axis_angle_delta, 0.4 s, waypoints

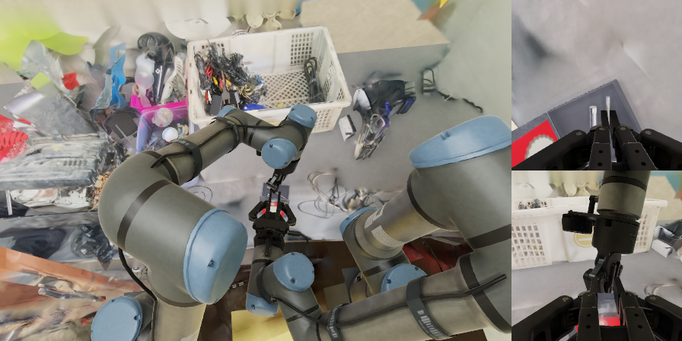R 290 -65 133, 93 -23 -28, -23 -97 1, 19. L 355 -76 23, -29 26 -92, 69 -61 -39, 4. Camera 5 3 952, 42 -2 -91, -10 -99 -2

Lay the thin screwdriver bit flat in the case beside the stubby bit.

right position: 0.0 0.0 0.0; gripper: 0.0
left position: 0.0 0.0 0.0; gripper: 1.9
